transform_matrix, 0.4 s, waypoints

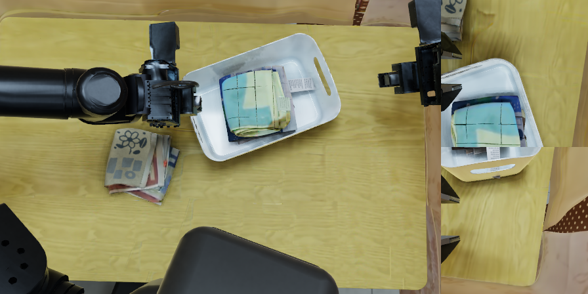R 541 -169 191, 19 17 -97, 49 -87 -6, 38. L 349 191 159, 17 -10 -98, 38 -91 16, 30. Camera 149 39 1168, 15 6 -99, 36 -93 0
right matrix: 0.849 0.495 0.185 0.541 0.467 -0.867 0.175 -0.169 0.247 -0.062 -0.967 0.191; gripper: 0.038
left matrix: 0.911 0.377 0.167 0.349 0.396 -0.913 -0.098 0.191 0.115 0.156 -0.981 0.159; gripper: 0.030

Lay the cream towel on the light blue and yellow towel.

right matrix: 0.849 0.495 0.186 0.542 0.467 -0.867 0.177 -0.169 0.248 -0.063 -0.967 0.191; gripper: 0.039
left matrix: 0.962 0.238 0.133 0.238 0.258 -0.951 -0.167 0.304 0.087 0.195 -0.977 0.114
